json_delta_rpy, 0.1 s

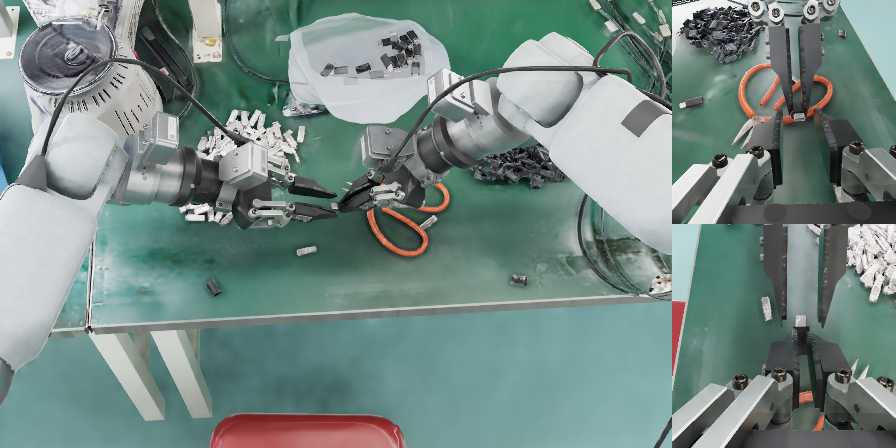R 620 -10 61, 0 64 -77, 100 0 1, 10. L 621 11 62, 0 -89 -45, -100 0 0, 20. Camera 86 31 1068, 45 -2 -89, -5 -100 0

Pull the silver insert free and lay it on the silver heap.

{"right": {"grip": 0.00}, "left": {"position": {"x": -0.6, "y": 0.1, "z": 0.2}}}
